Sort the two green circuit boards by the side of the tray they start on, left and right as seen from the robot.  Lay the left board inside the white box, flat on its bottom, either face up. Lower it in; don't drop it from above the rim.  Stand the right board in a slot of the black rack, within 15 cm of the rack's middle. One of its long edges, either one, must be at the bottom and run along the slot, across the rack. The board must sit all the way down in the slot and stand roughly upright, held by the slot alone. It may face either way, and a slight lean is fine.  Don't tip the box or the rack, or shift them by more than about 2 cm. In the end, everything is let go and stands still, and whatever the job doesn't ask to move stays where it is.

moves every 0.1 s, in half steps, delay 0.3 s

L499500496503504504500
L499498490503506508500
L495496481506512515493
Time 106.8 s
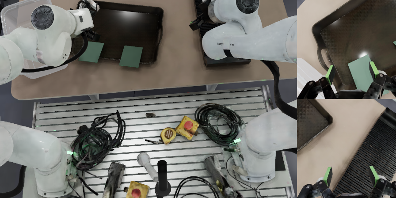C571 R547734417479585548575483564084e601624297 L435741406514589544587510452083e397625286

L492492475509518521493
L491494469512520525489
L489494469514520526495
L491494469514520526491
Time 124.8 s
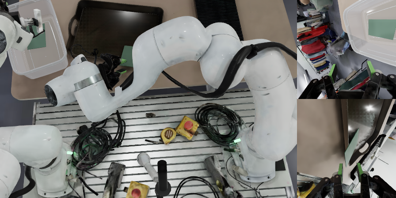C571 R472746370554561558509427568033e544660335 L372704400468564570510575435073e394636245

R503524522
R502518516
R501504510
R501496508
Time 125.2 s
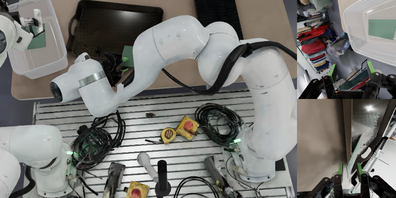C571 R473752376554561558509427567033e544662337 L372704400468564570510575435073e394636245

R501484510500500500485
R502476512500500500485
R502468516500500500477
R504466516498500500486
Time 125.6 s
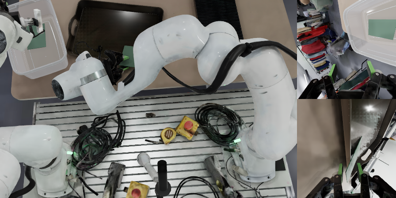C571 R473753378554560558509427567032e544663338 L372704400468564570510575435073e394636245

R506464515498500500482
R504462514498500500487
R503458506500500500493
R502458500
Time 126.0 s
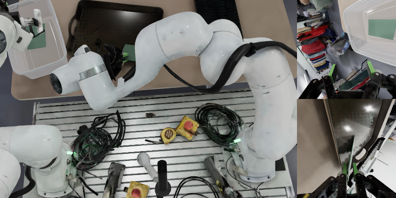C571 R473747381554560558509427567010e545660337 L372704400468564570510575435073e394636245

R504464497
R502474498
R502490500
hold
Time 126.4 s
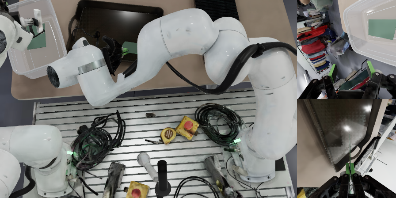C571 R474738383554560559509426567002e547657336 L372704400468564570510575435073e394636245

hold
hold
R510496501502504502498
R517490506507508503498
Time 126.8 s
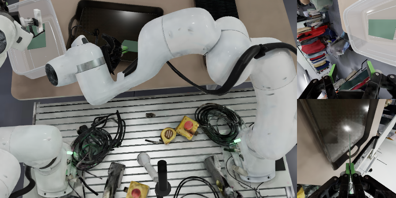C571 R474736383554560559509427567002e548656335 L372704400468564570510575435073e394636245

R533478515515516508498
R544472522524520511498
R552466525526522510498
R552468523526524510498
R552466523526526512498
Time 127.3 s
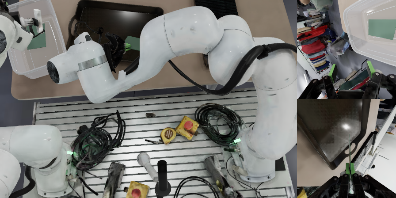C571 R478733385557558559517422560002e549654335 L372704400468564570510575435073e394636245

R552468525528524512498
R554468524528524510498
R554468524528524510498
R552472525526524512498
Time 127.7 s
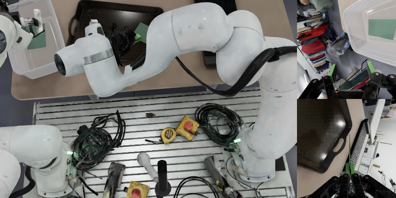C571 R489726391563551559533414539002e554649333 L372704400468564570510575435073e394636245

R554478524526524512498
R554492524528526512498
R554504524528526510498
R552510525528524510498
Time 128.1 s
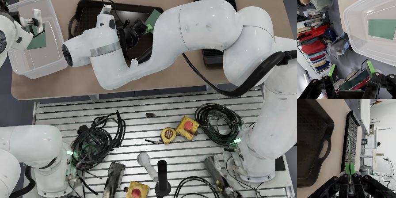C571 R499719396570544556545412514002e557645332 L372704400468564570510575435073e394636245

R554508524526524512498
R554506524526524512498
R554508524526524512498
R552512525528524510498
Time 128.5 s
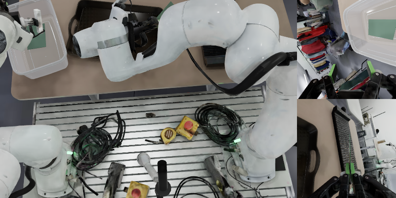C571 R509719401576539552551415490002e559644333 L372704400468564570510575435073e394636245

R552512525528524512498
R552510525528524512498
R554510524526524512498
R554510524526524512498
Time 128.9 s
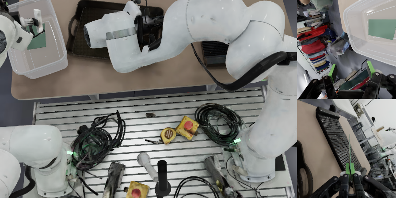C571 R522721407582536544554426460002e561644335 L372704400468564570510575435073e394636245

R552510525526524512498
R552510525528524512498
R552510525528524512498
R552510525526524512498
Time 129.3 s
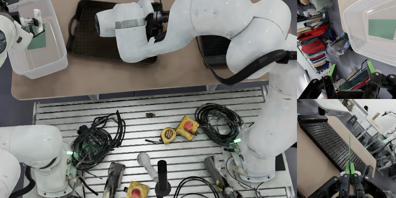C571 R531722412586535537551438440002e563644336 L372704400468564570510575435073e394636245

R552510525526524512498
R552510525528524512498
R552512525528524512498
R550520525526524512498
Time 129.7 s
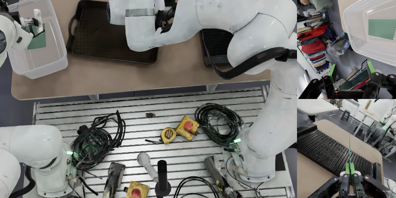C571 R544724418590535527541459418002e566644339 L372704400468564570510575435073e394636245

R546526522524524513498
R526520512515514506498
R517524508511510504498
R513526506513510504498
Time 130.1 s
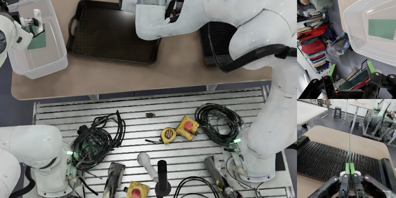C571 R555727423591538518527480406002e569644341 L372704400468564570510575435073e394636245

R520530511513512506498
R516524510511510504498
R509516505507506505498
R507514503505504503498
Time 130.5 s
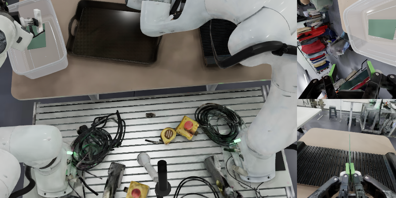C571 R559731425591540514519490402002e569645343 L372704400468564570510575435073e394636245

R509516505505504503498
R509516505507506503498
R507516503507506503498
R507514503504504501498
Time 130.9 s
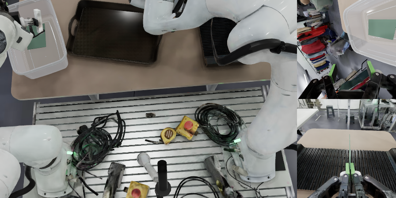C571 R561735427590542512515496401002e570646344 L372704400468564570510575435073e394636245

R505510503
R500506502
hold
hold
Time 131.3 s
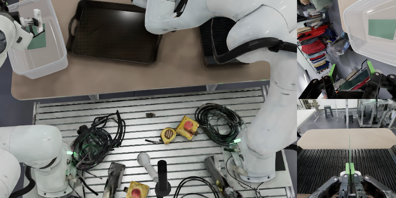C571 R563737427590542510512499401002e570646345 L372704400468564570510575435073e394636245

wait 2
R500504502
R500506502
R501508506
R501508508
R501510508
R501512506500502500498
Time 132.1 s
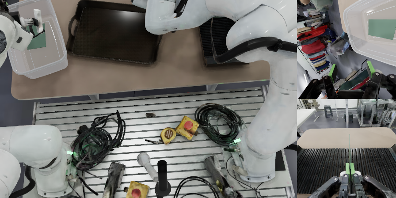C571 R563738427590543510512499401002e570647346 L372704400468564570510575435073e394636245

R501510504
R500510502
R500510498
R500510498
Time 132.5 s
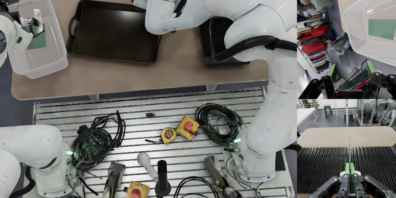C571 R563740428590543510511499401002e569648347 L372704400468564570510575435073e394636245

R500512500
R500500500
hold
hold
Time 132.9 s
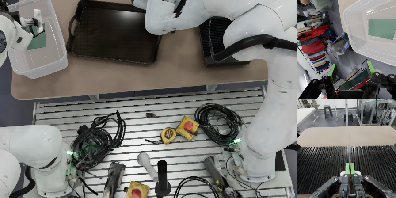C571 R563741429590542509511499401002e569649348 L372704400468564570510575435073e394636245

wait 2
R500500498
R499502496
R501502494
R501502494
R501502496
R502502498
R502504498
R502504498
hold
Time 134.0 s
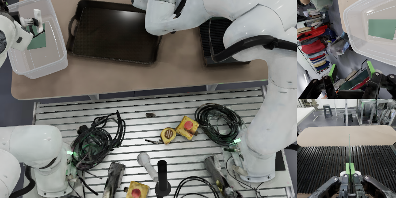C571 R563742428590543509511499401002e569649348 L372704400468564570510575435073e394636245

hold
hold
R500502500
hold
hold
R500500500
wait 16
R500518500
R500520500
R500518500
R500514500
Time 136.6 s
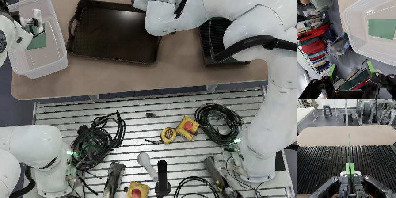C571 R563742428590542509511499401002e569649348 L372704400468564570510575435073e394636245

R500512500
R500510500
R500500500500500500498
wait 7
R500500500500500500514
hold
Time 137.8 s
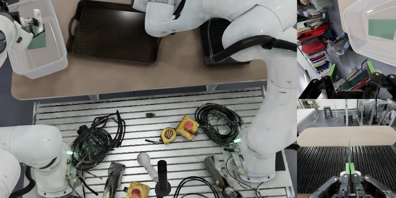C571 R563743428591541510511499401002e568649348 L372704400468564570510575435073e394636245

R498500500500500500514
R498500500500500500506
R490496499500500500512
R484492498500500500511
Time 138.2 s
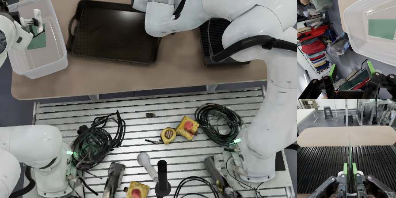C571 R563743428591541510511499401014e568649348 L372704400468564570510575435073e394636245

R467480495500500500508
R455470495
R448450493
R448436493
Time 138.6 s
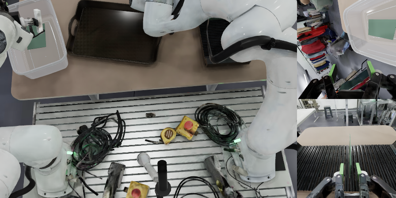C571 R560741427590541510511500401028e567650347 L372704400468564570510575435073e394636245

R463442495
R475456496
R492482499
R498494498
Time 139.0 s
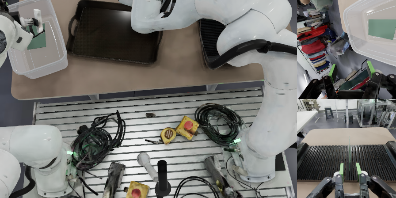C571 R550731426590541510511500401028e564650346 L372704400468564570510575435073e394636245

hold
hold
hold
hold
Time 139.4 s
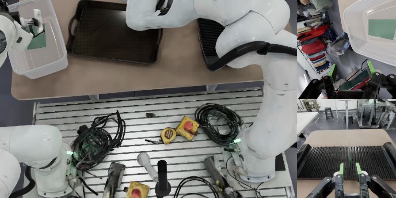C571 R548727426590541510511499401028e563650345 L372704400468564570510575435073e394636245

hold
hold
hold
hold
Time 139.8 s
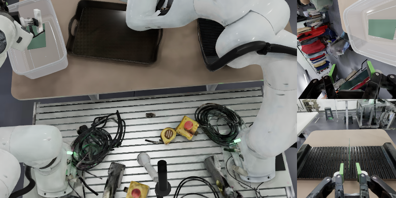C571 R548727426591541510511499401028e563650345 L372704400468564570510575435073e394636245

hold
hold
hold
hold
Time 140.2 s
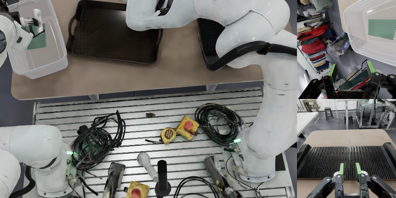C571 R548727426591541510511500401028e563650345 L372704400468564570510575435073e394636245

hold
hold
hold
hold
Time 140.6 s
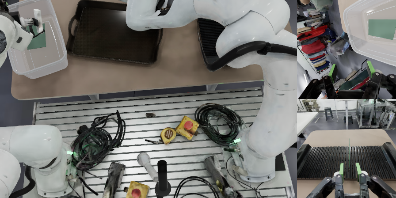C571 R548727426591541510511500401028e563650345 L372704400468564570510575435073e394636245

done
